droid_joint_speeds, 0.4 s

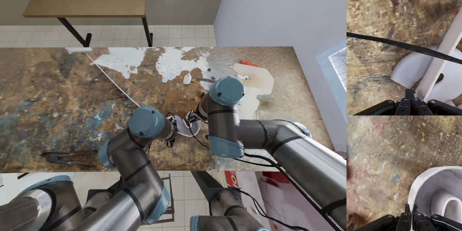R joints 88 -83 127 -135 -90 -26, 436 -178 42, 0 0 -100, -42 91 0, 5. L joints 34 -78 127 -150 -100 43, 349 -57 42, -4 -26 -96, 99 -15 0, 0. Camera 318 -43 565, 25 -1 -97, -1 -100 0

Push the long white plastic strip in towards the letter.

[0.00, 0.00, 0.00, 0.00, 0.00, 0.00, 1.00, 0.00, 0.00, 0.00, 0.00, 0.00, 0.00, 1.00]
